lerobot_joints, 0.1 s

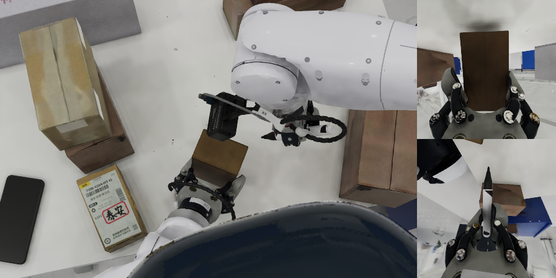R joints 32 -64 -31 -90 17 -9 88, 387 -184 246, -19 -28 -94, 91 -41 -6, 16. L joints 42 -62 -8 -103 -129 -36 30, 394 -46 95, 64 -47 -61, 63 78 7, 93. Camera 189 22 1045, 27 -8 -96, -27 -96 0
{"right_j1.pos": 32.5, "right_j2.pos": -64.1, "right_j3.pos": -30.9, "right_j4.pos": -89.7, "right_j5.pos": 17.0, "right_j6.pos": -9.4, "right_j7.pos": 87.5, "right_grip.pos": 14, "left_j1.pos": 41.5, "left_j2.pos": -62.1, "left_j3.pos": -8.0, "left_j4.pos": -102.8, "left_j5.pos": -128.7, "left_j6.pos": -35.7, "left_j7.pos": 29.6, "left_grip.pos": 80}

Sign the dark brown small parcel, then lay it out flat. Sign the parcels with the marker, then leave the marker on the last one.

{"right_j1.pos": 34.9, "right_j2.pos": -67.8, "right_j3.pos": -34.3, "right_j4.pos": -88.1, "right_j5.pos": 19.5, "right_j6.pos": -10.9, "right_j7.pos": 87.1, "right_grip.pos": 0, "left_j1.pos": 44.8, "left_j2.pos": -62.9, "left_j3.pos": -11.4, "left_j4.pos": -100.5, "left_j5.pos": -130.8, "left_j6.pos": -34.0, "left_j7.pos": 26.2, "left_grip.pos": 59}
